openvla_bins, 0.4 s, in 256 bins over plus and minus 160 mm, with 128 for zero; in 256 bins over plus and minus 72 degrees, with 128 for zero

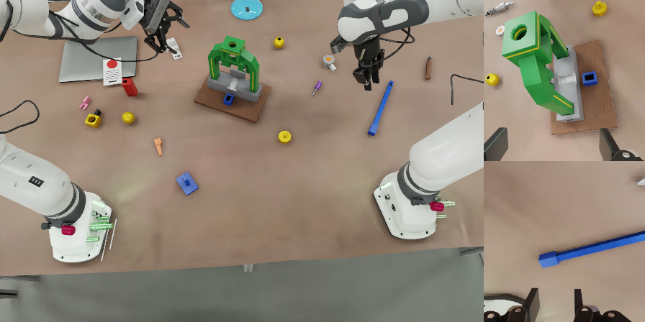R 430 -258 1082, 37 66 65, 69 -67 29, 38. L -191 -384 1043, 61 30 73, -43 90 -2, 88. Camera 1057, -1 -41 -91

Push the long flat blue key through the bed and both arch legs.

163 135 146 141 147 179 110 128 128 128 128 128 128 254
